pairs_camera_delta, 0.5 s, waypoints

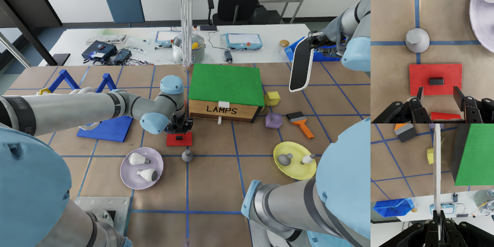R 485 -293 614, 11 -7 99, -99 -11 10, 7. L -32 41 783, 3 55 83, -100 1 3, 55. Camera 750, -2 -55 -83

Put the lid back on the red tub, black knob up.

R: position x=+0 y=+0 z=+0 grip=-7 | L: position x=+1 y=+27 z=+42 rotation rx=-0.1 ry=-0.1 rz=-0.1 grip=-1
